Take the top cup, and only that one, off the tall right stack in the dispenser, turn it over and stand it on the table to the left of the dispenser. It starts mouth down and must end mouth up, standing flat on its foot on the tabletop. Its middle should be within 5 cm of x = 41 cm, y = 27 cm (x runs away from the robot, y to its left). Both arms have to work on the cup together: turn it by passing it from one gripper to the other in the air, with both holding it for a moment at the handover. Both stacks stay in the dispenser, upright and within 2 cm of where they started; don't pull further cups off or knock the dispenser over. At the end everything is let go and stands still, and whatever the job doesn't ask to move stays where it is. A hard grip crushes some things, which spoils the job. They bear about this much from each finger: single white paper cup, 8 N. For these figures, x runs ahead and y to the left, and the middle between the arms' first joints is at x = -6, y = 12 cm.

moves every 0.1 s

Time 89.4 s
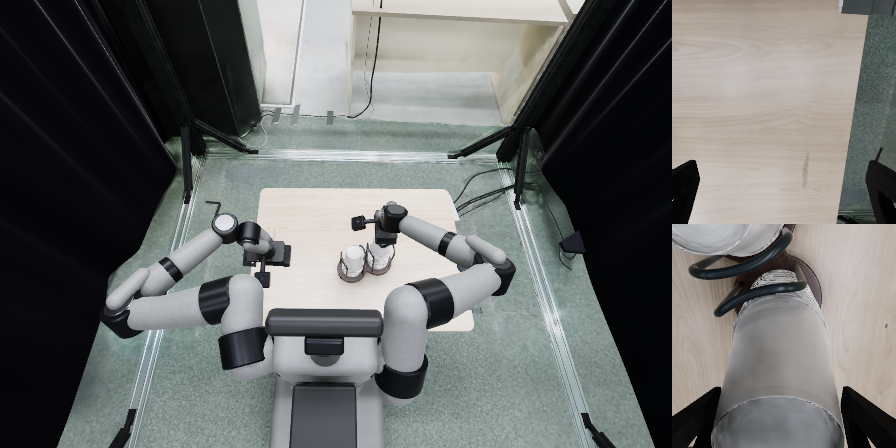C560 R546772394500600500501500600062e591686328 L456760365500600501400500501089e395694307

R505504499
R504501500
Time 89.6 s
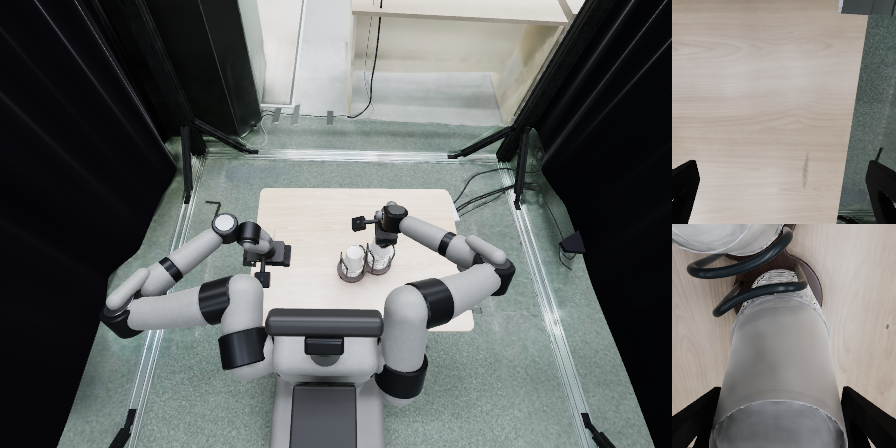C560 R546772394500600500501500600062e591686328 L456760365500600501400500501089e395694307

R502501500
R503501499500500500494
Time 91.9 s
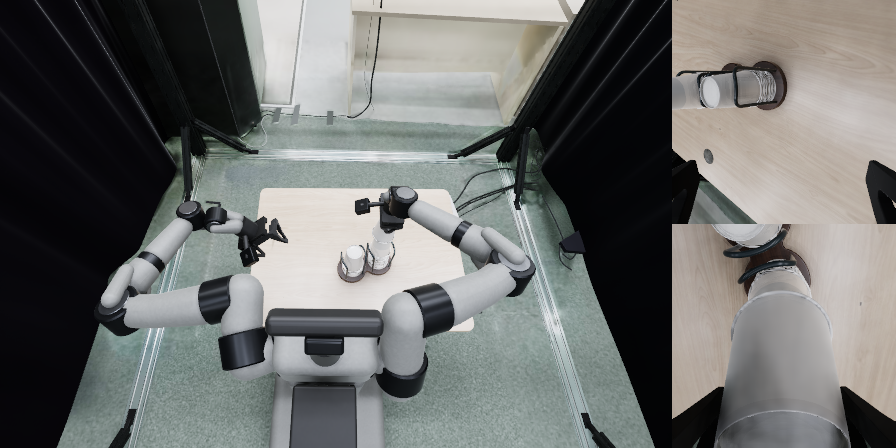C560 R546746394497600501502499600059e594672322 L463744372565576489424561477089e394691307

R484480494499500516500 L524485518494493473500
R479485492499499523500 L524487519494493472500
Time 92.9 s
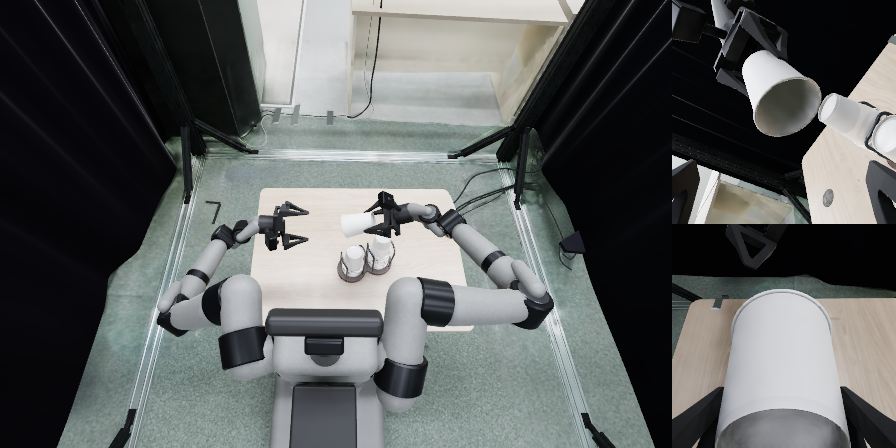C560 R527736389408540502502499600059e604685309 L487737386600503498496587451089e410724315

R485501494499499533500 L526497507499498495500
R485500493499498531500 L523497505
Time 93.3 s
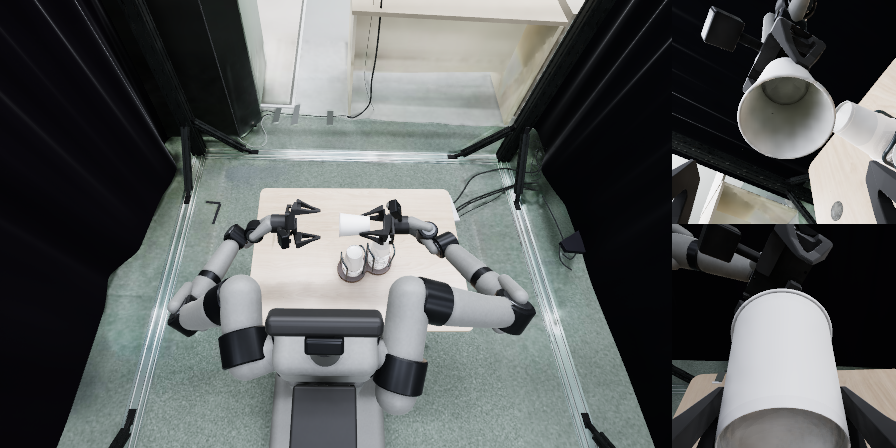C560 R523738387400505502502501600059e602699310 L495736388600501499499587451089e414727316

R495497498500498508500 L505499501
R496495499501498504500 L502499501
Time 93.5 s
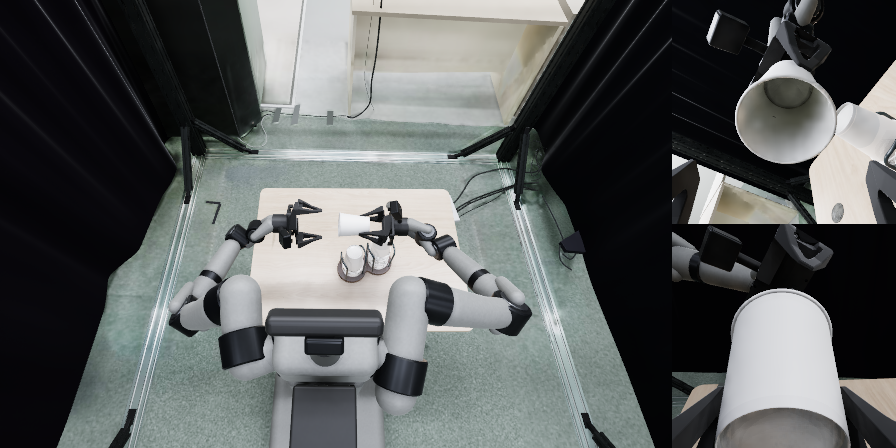C560 R523738387400501502502501600059e601701310 L496736388600501499499587451089e414728316

R497496498
R497495499
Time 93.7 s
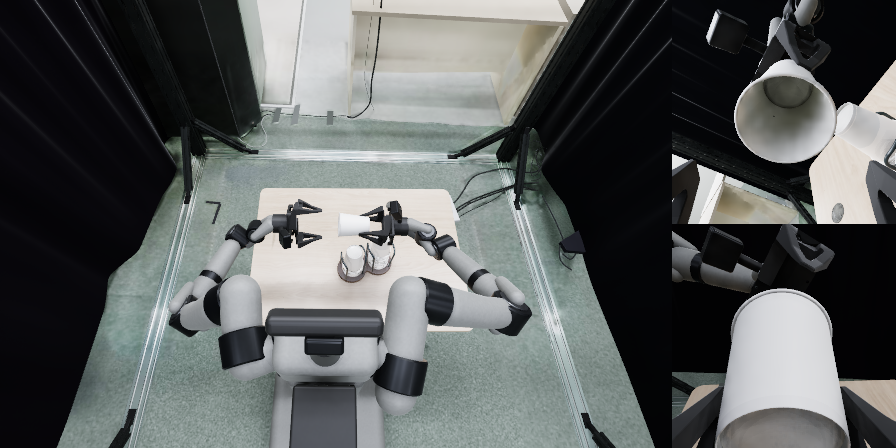C560 R523738387400501502502501600059e601701310 L496736388600501499499587451089e414728316

R497495499
R497495499
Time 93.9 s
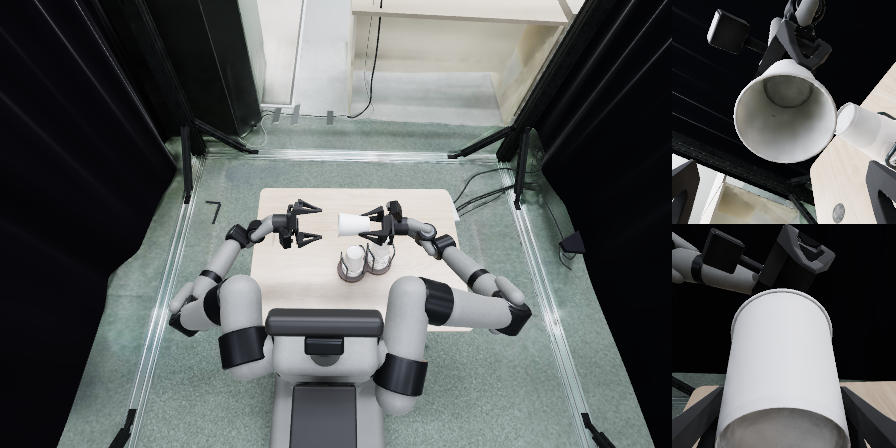C560 R523737387400501501501501600059e601701310 L496736388600500500500587451089e415728316

R498497499
R498498499
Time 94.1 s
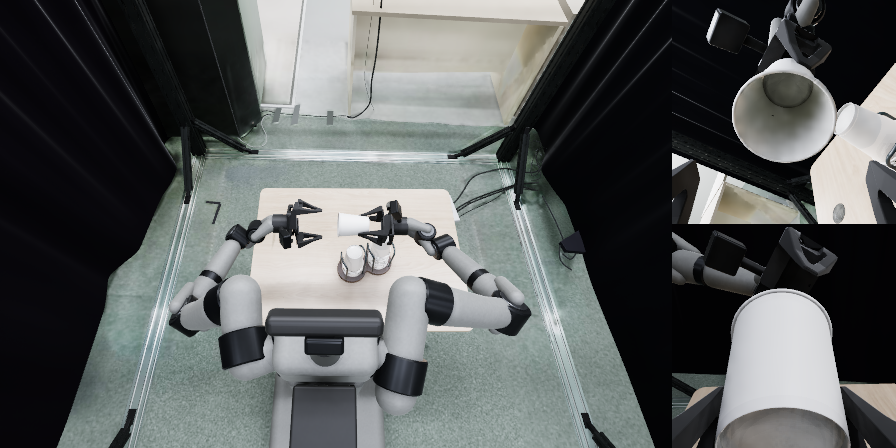C560 R523737387400500501501501600059e601701310 L496736388600500500500587451089e415728316

hold
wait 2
L506500499
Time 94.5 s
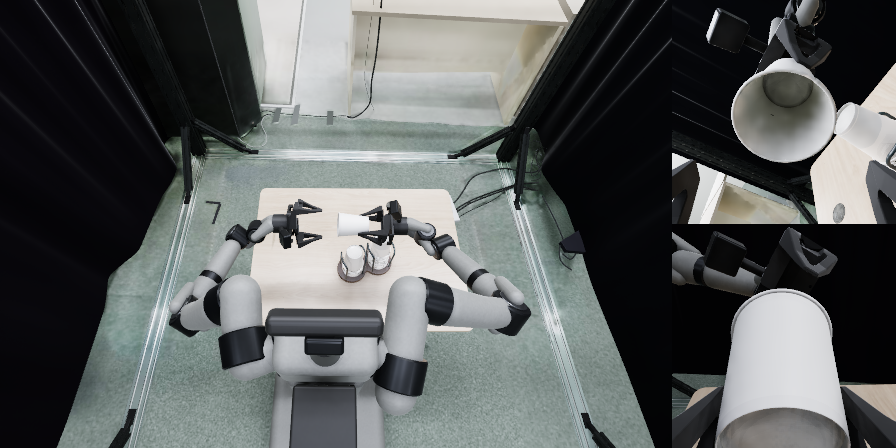C560 R523737387400500501501501600059e601701310 L496736388600500500500587450089e415728315

L512499497
L521498496
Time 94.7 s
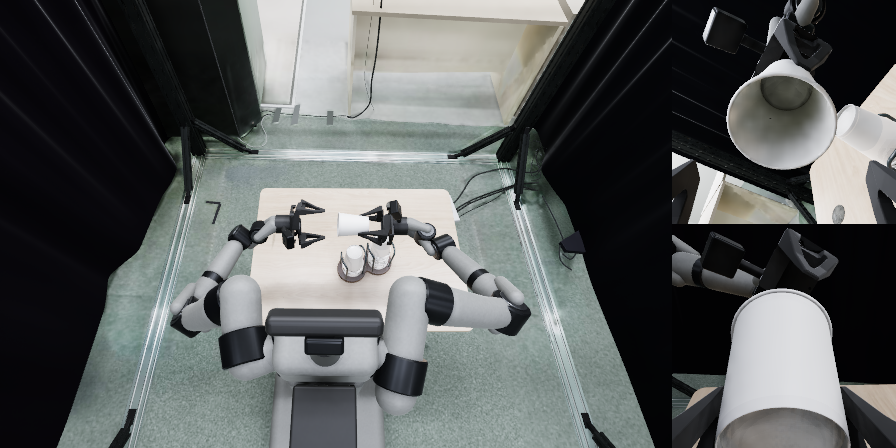C560 R523737387400500501501501600059e601701310 L499736387600501500500587450089e416729315

L526498497
L528499498
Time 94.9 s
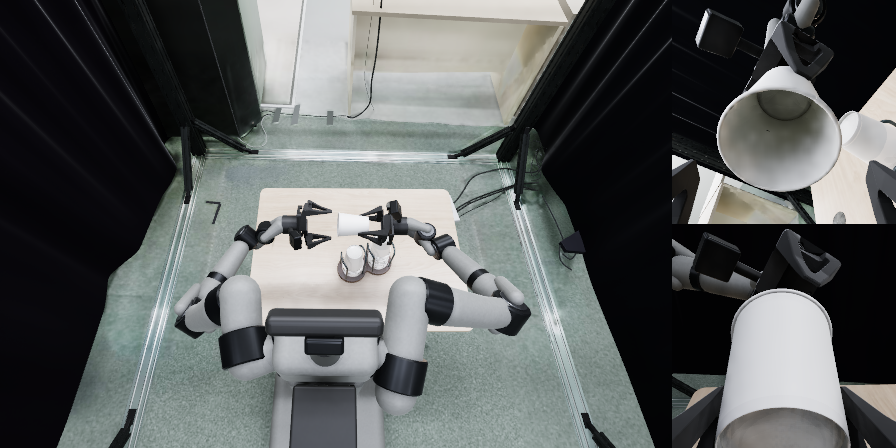C560 R523737387400500501501501600059e601701310 L504736387600501500499587450089e418731315

L526498499
L519498500501501499490
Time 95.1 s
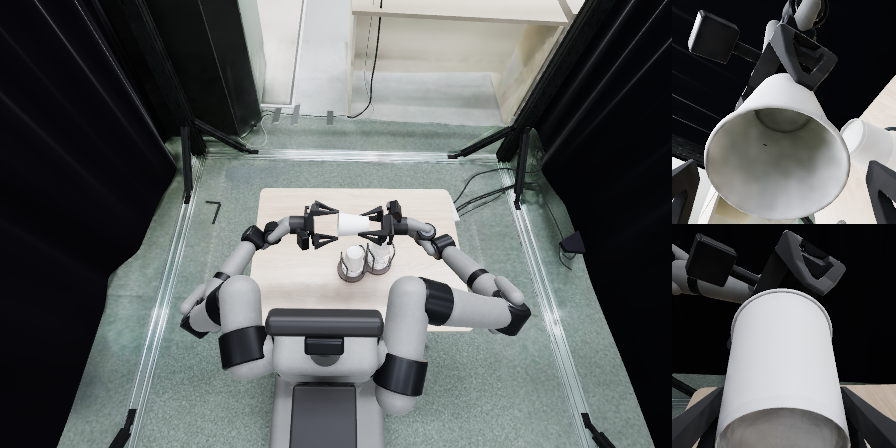C560 R523737387400500501501501600059e601701310 L509736387600500500500587450087e420733316

L514497499501501499490
L507498500500500500495
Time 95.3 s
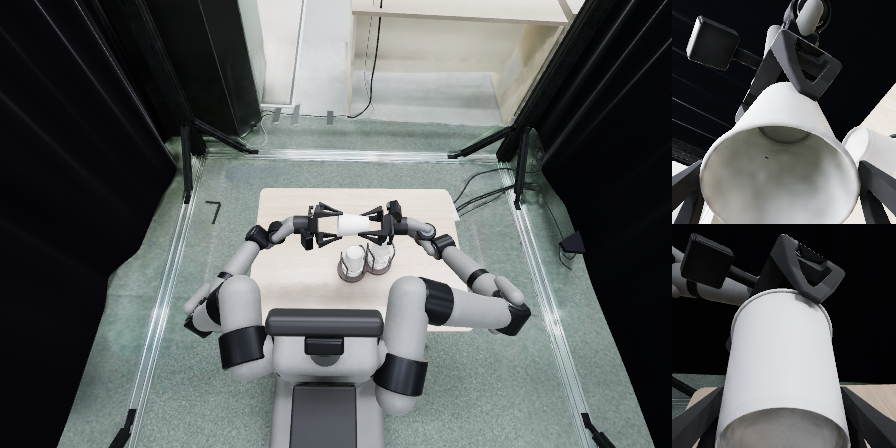C560 R523737387400500501501501600059e601701310 L511736387600500499500587451079e421734316

L503500500
L501499499500500500493
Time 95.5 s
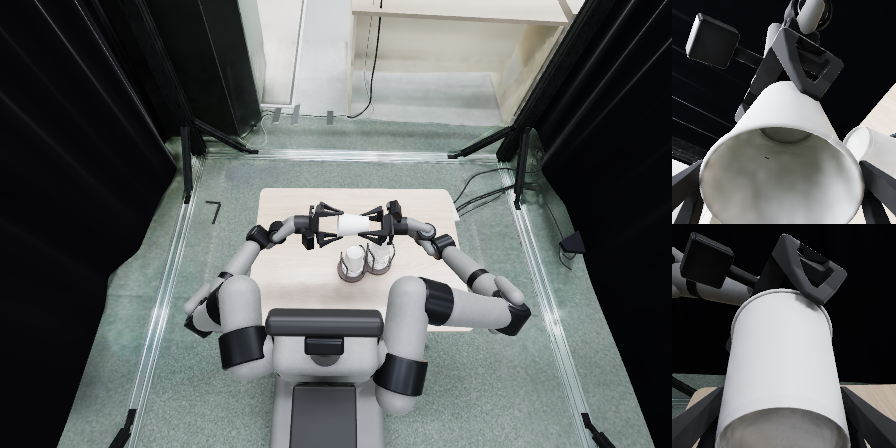C560 R523737387400500501501501600059e601701310 L512736387600500500500587450078e422734316

L500500499500500500493
hold
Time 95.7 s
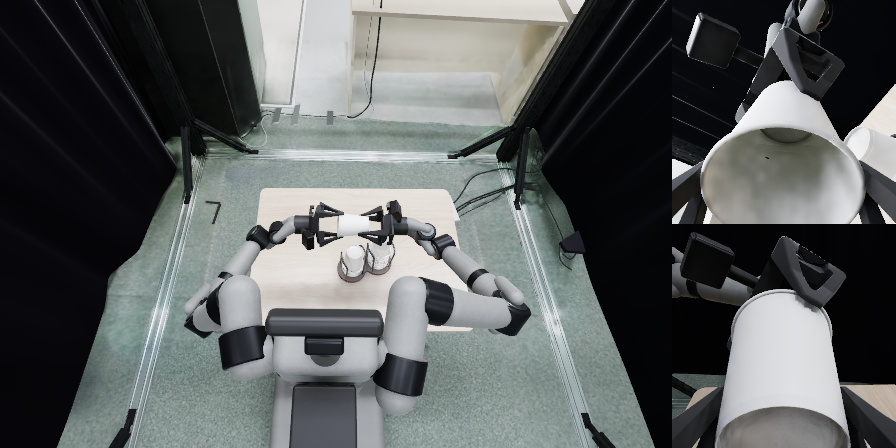C560 R523737387400500501501501600059e601701310 L512736387600500500500587450075e422734316

hold
hold
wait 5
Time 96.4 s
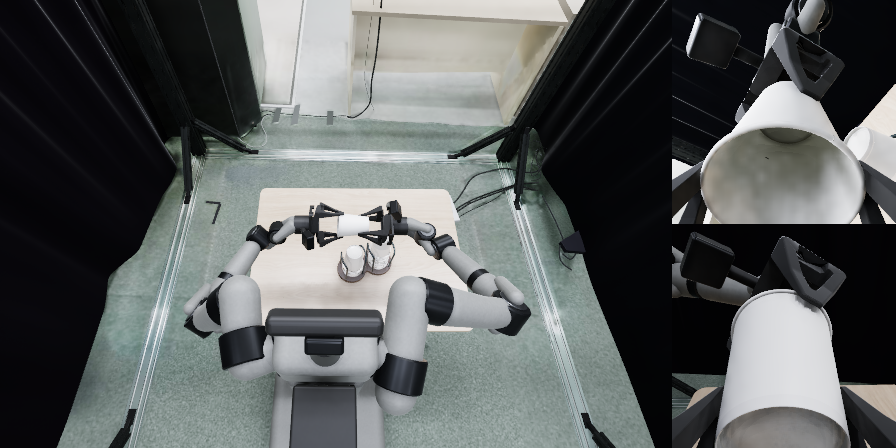C560 R523737387400500500500501600059e601701310 L512736387600500500500587450075e421734316

R500500501500501500532
R500500501500501500532
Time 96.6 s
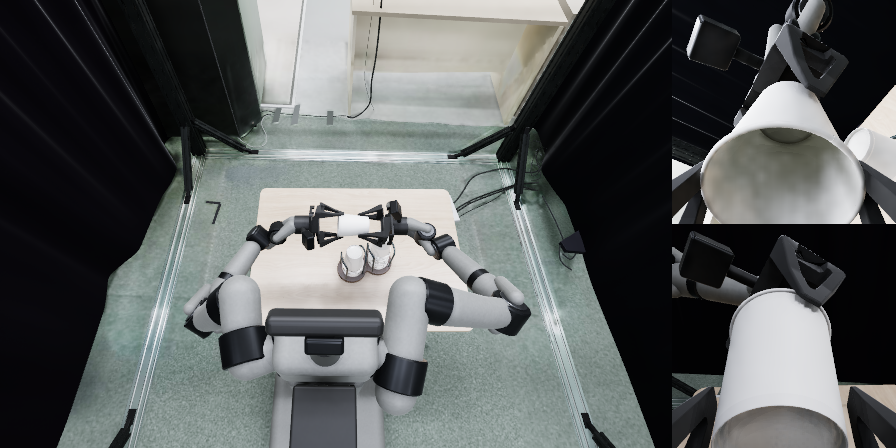C560 R522737387400500500500501600078e601701310 L512736387600500500500587450075e421734316

R500500500500500500521
hold
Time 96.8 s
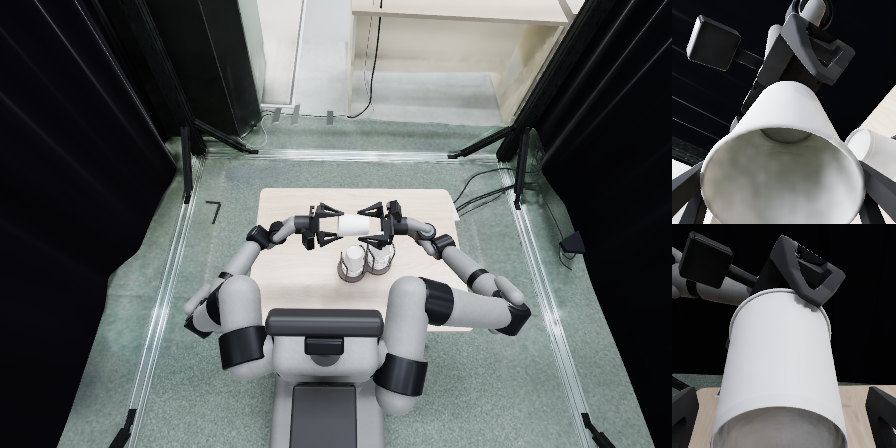C560 R522737387400500500500501600089e601701310 L512736387600500500500587450075e421734316

hold
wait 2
R504501500 L494501502500500504500
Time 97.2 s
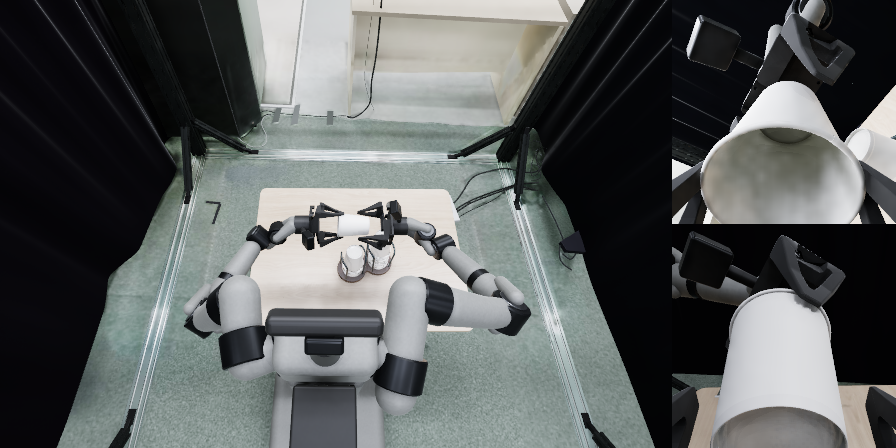C560 R522737387400500501501501600089e601701310 L512736387600500500500587450075e421734316

R507500500 L489501504500500507500
R515500500 L473503509500500517500
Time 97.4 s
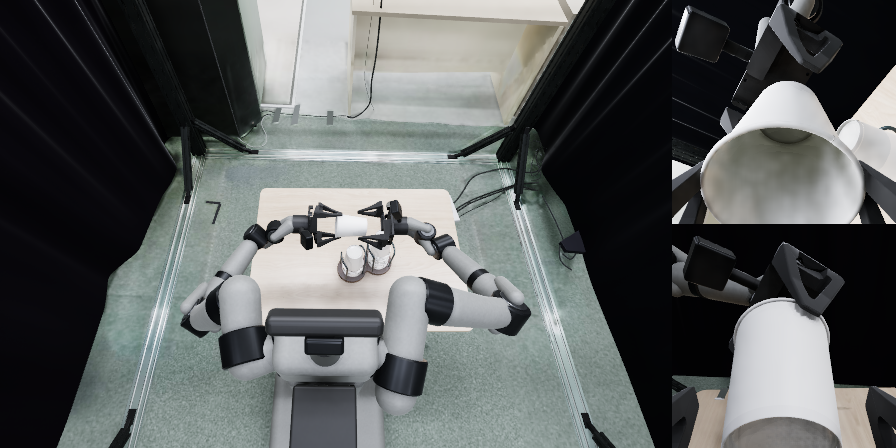C560 R523736387400499500500500600089e601701310 L509737387600507499493586450075e418731316

R523501501 L461503513501500524500
R527502501 L449508518501500532500
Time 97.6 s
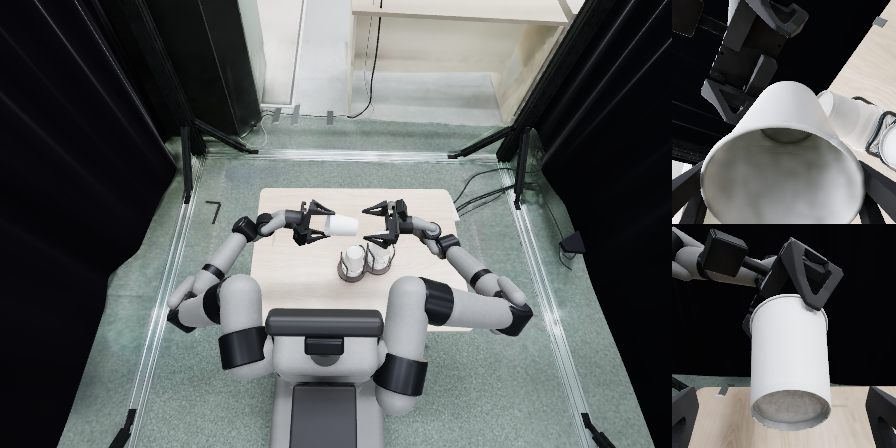C560 R527736387400499500500500600089e602700310 L501739390597526499477584450075e412723318

R524503500 L445513521501500536500
R516502499 L445520523501500537500
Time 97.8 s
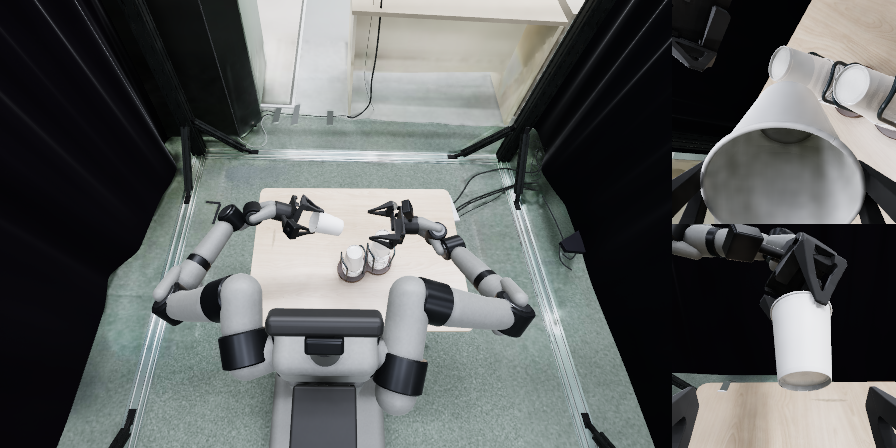C560 R531736387400499500500500600089e602700309 L491742394587550499456576451075e408714320

R512502500 L448527523501499537500
R506501499 L454537520500499537500
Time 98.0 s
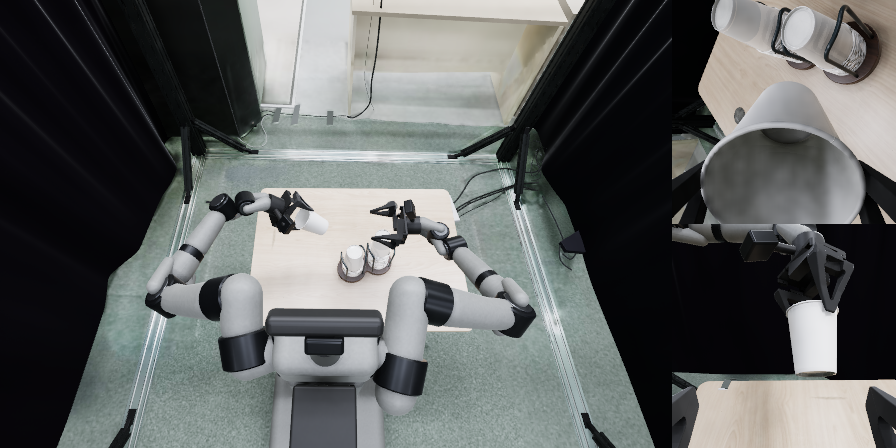C560 R532736387400499500500500600089e603699309 L480749398571571500438562452075e407708322

R505502500 L459541518500500537500
R503502500 L466545517500500537500
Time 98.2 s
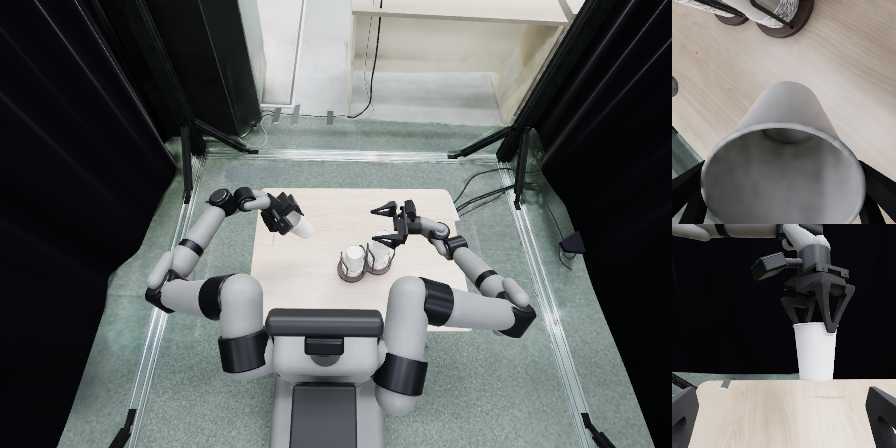C560 R532736387400499500500500600089e603699309 L471759402548588500424542451075e408707325

R503501500 L475546515500500535500
R503501500 L484550512500500531500
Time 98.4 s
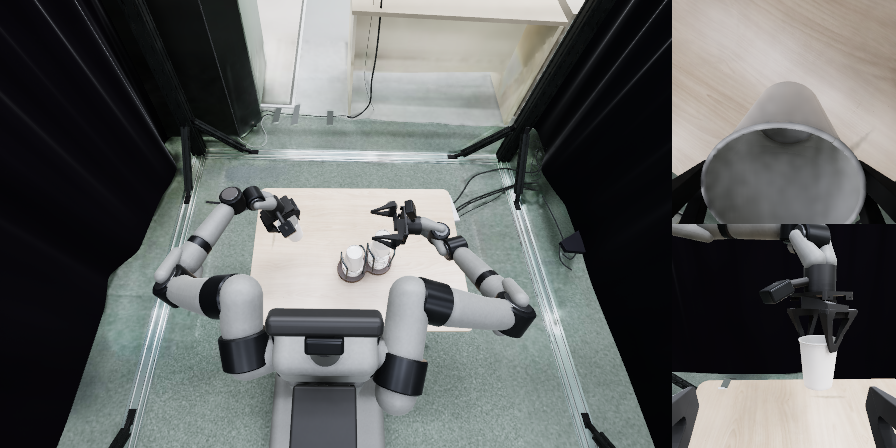C560 R533736387400499500500500600089e603699309 L466769405525597501416522451075e412708328

R503501500 L486553510500500528500
R503501500 L494548506500500518500
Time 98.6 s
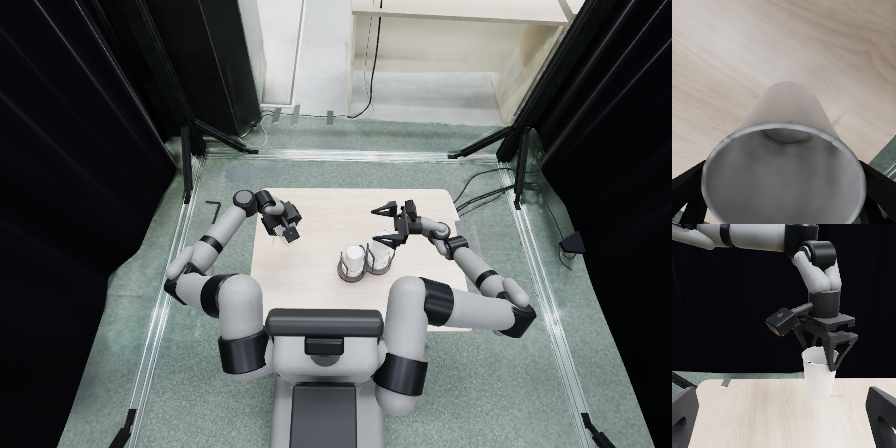C560 R533736387400499500500500600089e603699309 L463780406507600501413506451075e416711331

L499542503500500511500
L500533502500500504500e514509506
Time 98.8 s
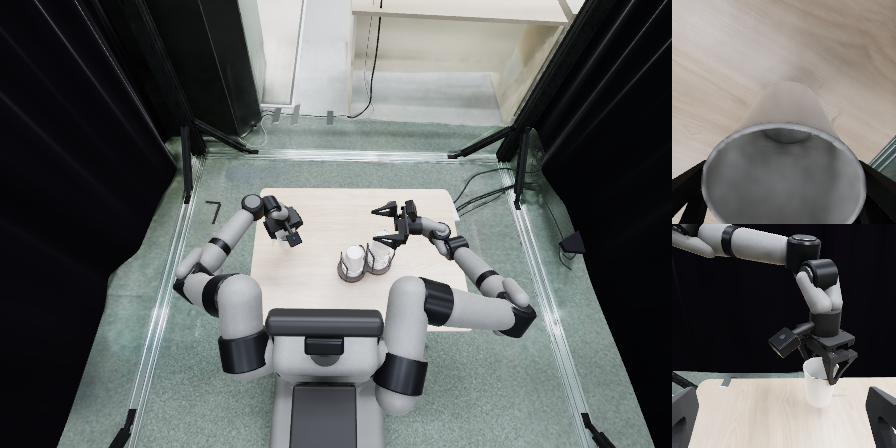C560 R533736387400499500500500600089e603699309 L462788407500600501413500451075e420714332

L502528500e511507505
L502519501
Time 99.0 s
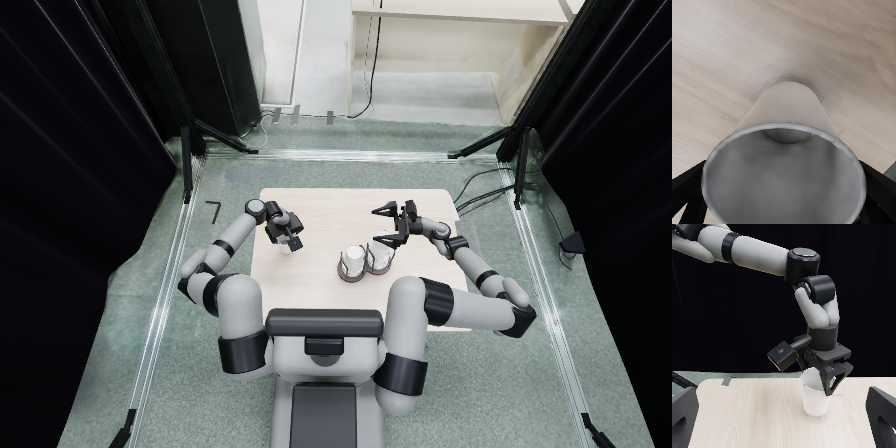C560 R533736387400499500500500600089e603699309 L462794406499600500413499451075e421715333

L503512503
L503507503
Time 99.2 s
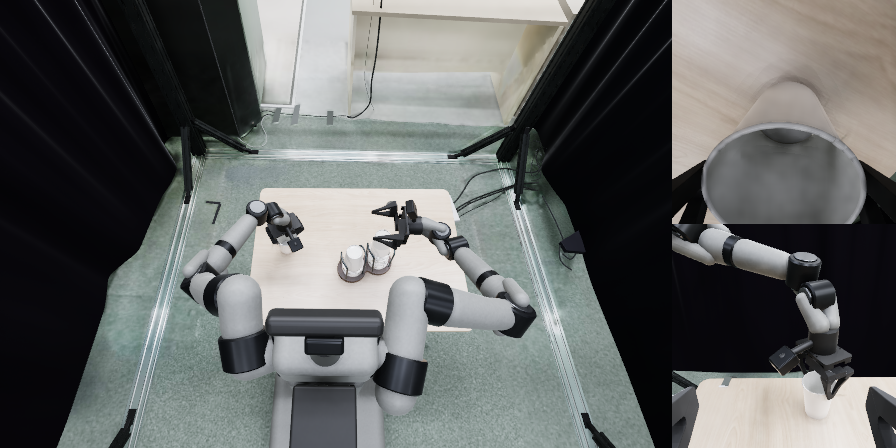C560 R533736387400500500500500600089e603699309 L462796407499600500413500451075e422716333

L502506501
L501503501
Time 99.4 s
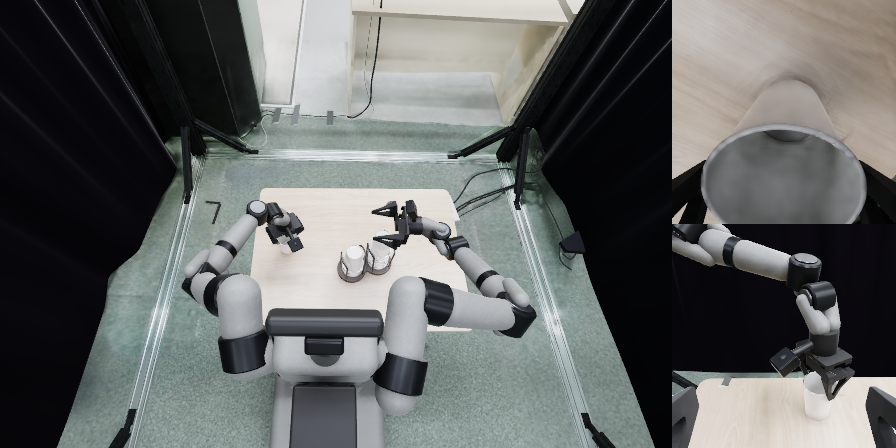C560 R533736387400500500500500600089e603699309 L462796407499600501413500451075e423717333

L502502500
L502502499
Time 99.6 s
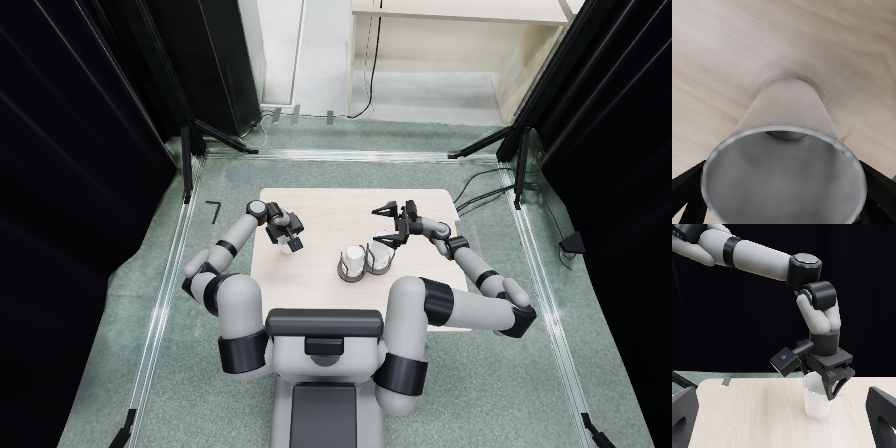C560 R533736387400500500500500600089e603699309 L462796407500600501413500451075e423717333

L502502499
L502502499
L502502499
L502502499
L501501499
L501501499
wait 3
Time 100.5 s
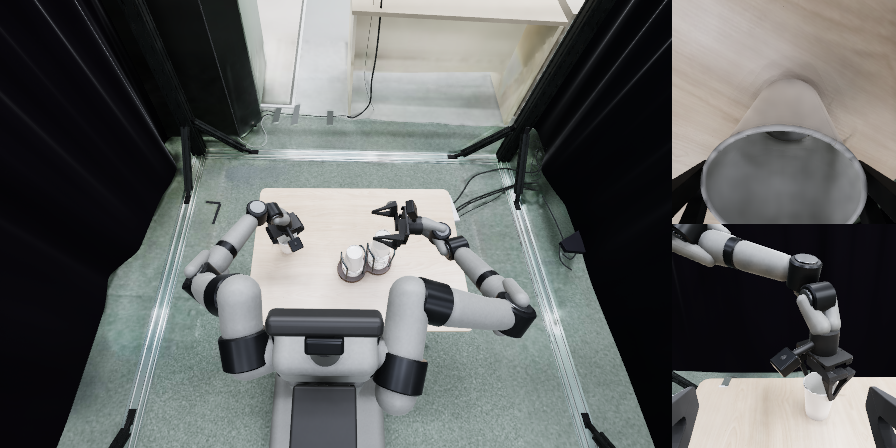C560 R533736387400500500500500600089e603699309 L462796407500600501413501451075e423717333

L500501499500500500515
L500500499500500500515
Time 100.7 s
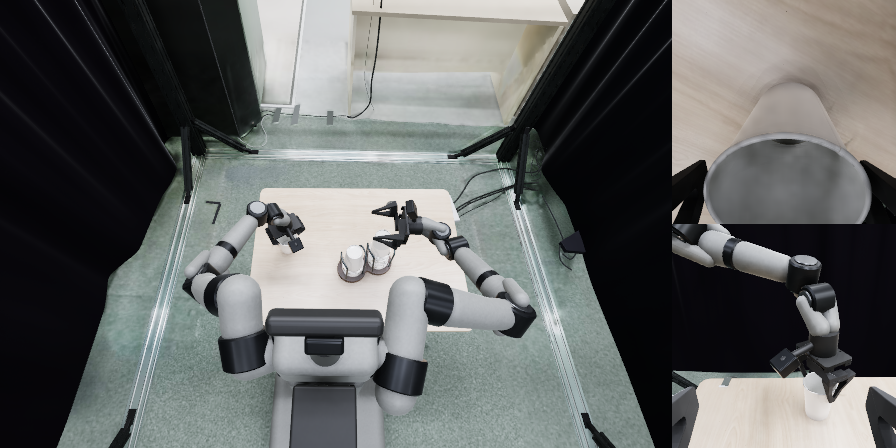C560 R533736387400500500500500600089e603699309 L463797407501600500413501451084e423717333

L499492500500500501510
L498482504
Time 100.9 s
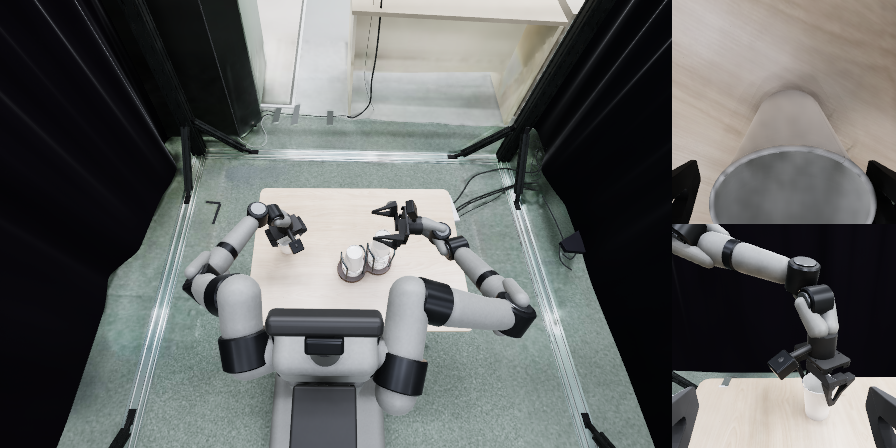C560 R533736387400500500500500600089e603699309 L464797406501600500413501451089e423717333

L500467504
L495456504
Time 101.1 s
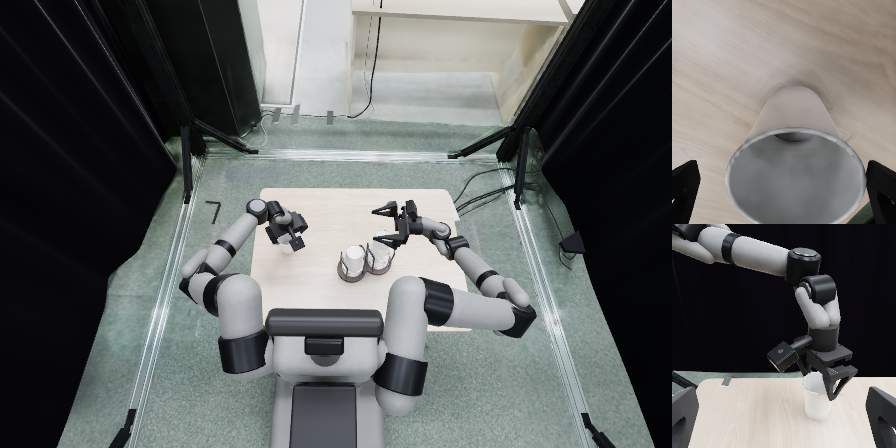C560 R533736387400500500500500600089e603699309 L464790406502600500412501452089e421715333

L495459504
L494469504
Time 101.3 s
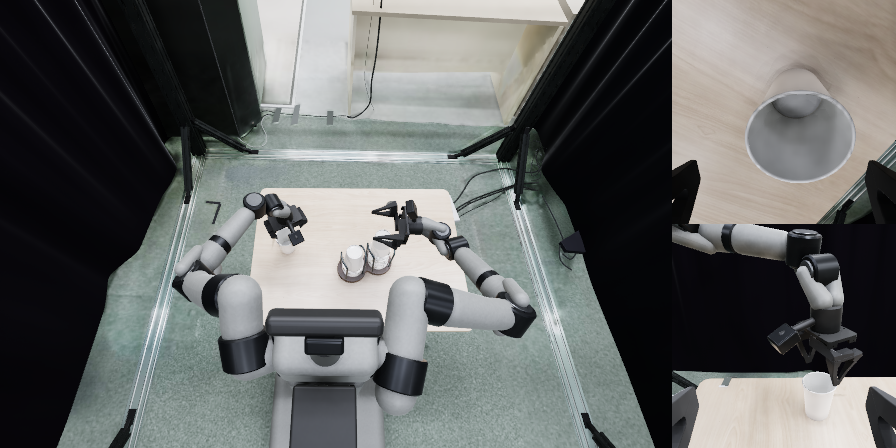C560 R533736387400500500500500600089e603699309 L464783407502600501412502452089e419712333

L495484502
L495493501e497490501
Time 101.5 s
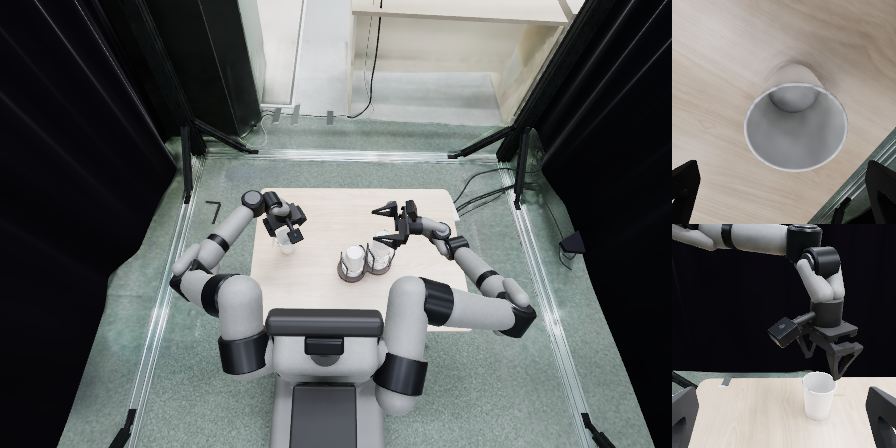C560 R533736387400500500500500600089e603699309 L464781407501600500412501452089e418710333

L497496501e498492502
L498495502
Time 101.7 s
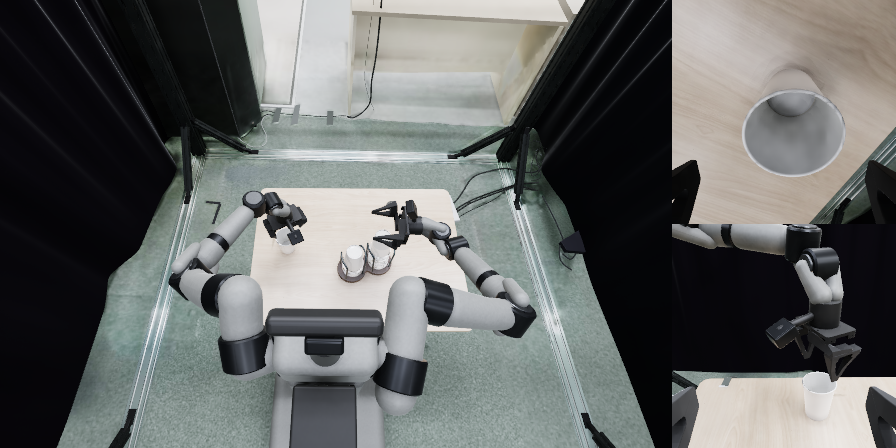C560 R533736387400500500500500600089e603699309 L464781406500600500412500452089e418709333

L497496504
L497496503
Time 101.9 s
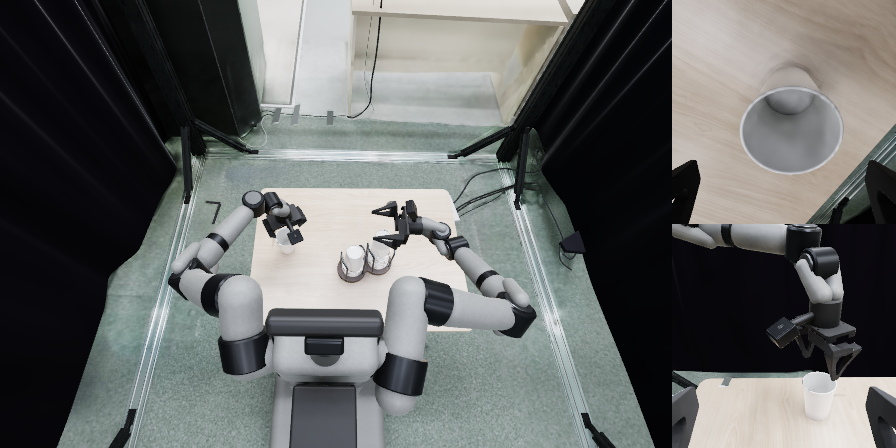C560 R533736387400500500500500600089e603699309 L463781406500600500412500452089e418709333

L499496503
L499497502
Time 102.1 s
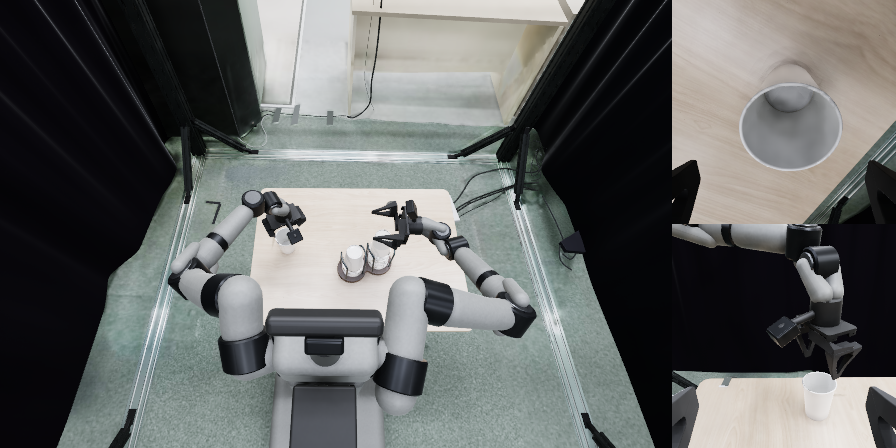C560 R533736387400500500500500600089e603699309 L463781407500600500412500452089e418709333

L500498501
hold
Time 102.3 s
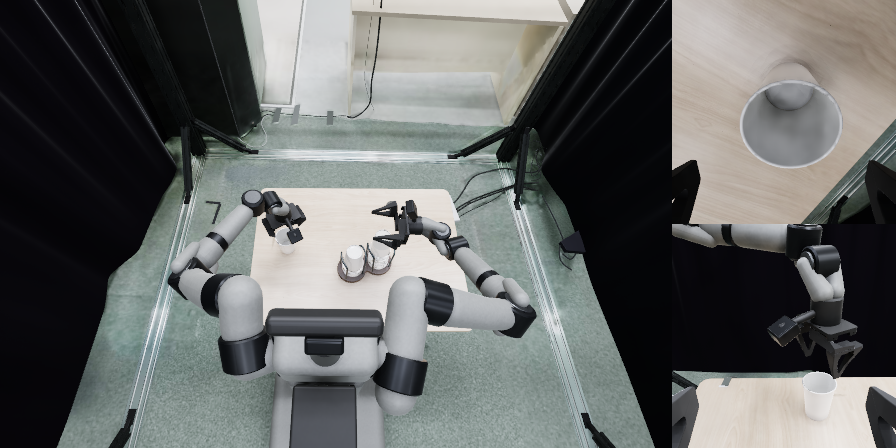C560 R533736387400500500500500600089e603699309 L463780407500600500413500451089e417709333

hold
hold
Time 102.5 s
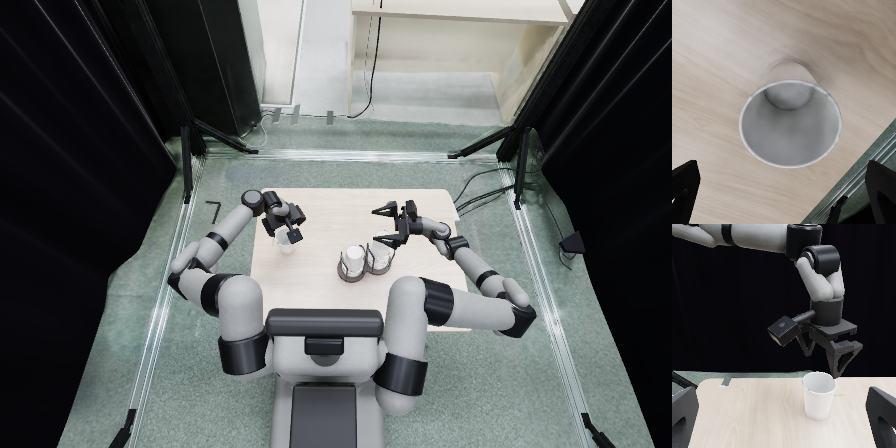C560 R533736387400500500500500600089e603699309 L463780407500600500413500451089e417709333

hold
hold
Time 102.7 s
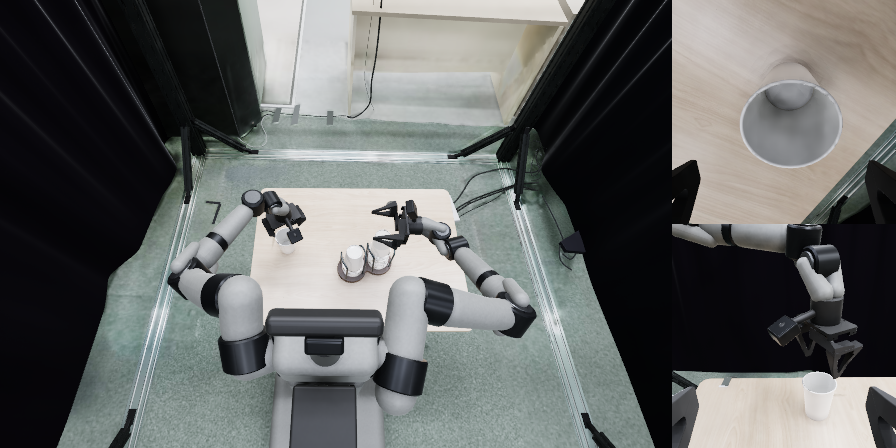C560 R533736387400500500500500600089e603699309 L463780407500600500413500451089e417709333

hold
hold
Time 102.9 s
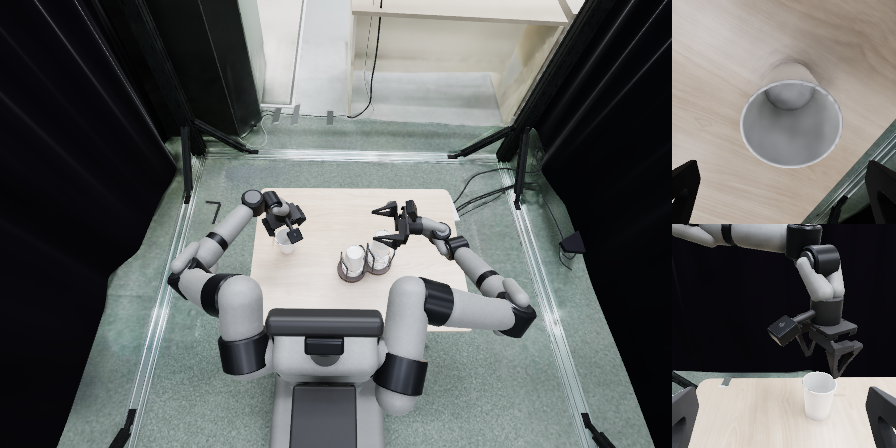C560 R533736387400500500500500600089e603699309 L463780407500600501413500451089e417709333

hold
hold
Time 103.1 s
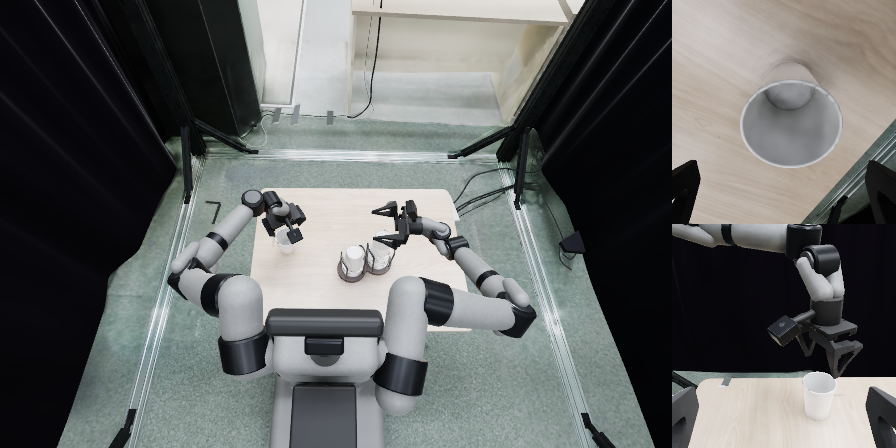C560 R533736387400500500500500600089e603699309 L463780407500600501413500451089e417709333

hold
hold
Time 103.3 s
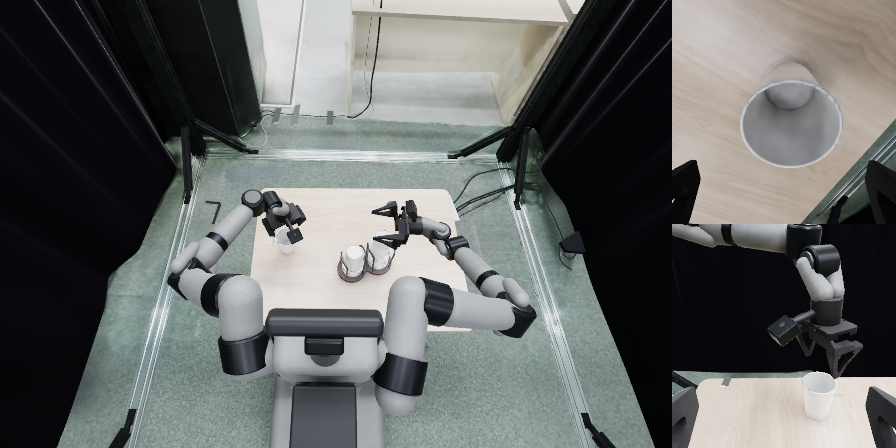C560 R533736387400500500500500600089e603699309 L463780407500600501413500451089e417709333

done
